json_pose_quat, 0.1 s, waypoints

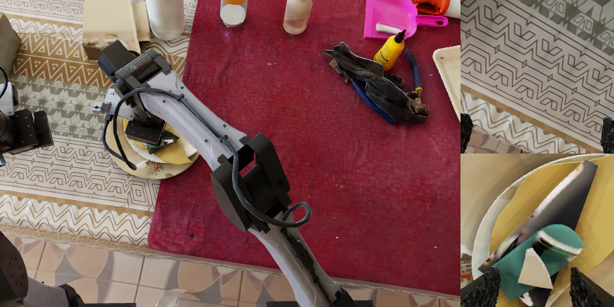R 380 105 57, 8 5 -100, 96 -26 7, 52. L 316 339 118, 16 5 -99, 31 -95 1, 93. Camera -10 -9 903, 37 -5 -93, -1 -100 5
{"right": {"position": [0.380, 0.105, 0.057], "rotation": [0.005, 0.792, 0.608, 0.049], "gripper": 0.052}, "left": {"position": [0.316, 0.339, 0.118], "rotation": [0.010, -0.984, -0.158, -0.083], "gripper": 0.093}}

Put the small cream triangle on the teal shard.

{"right": {"position": [0.380, 0.105, 0.083]}, "left": {"position": [0.316, 0.339, 0.119], "rotation": [0.010, -0.984, -0.157, -0.086], "gripper": 0.094}}
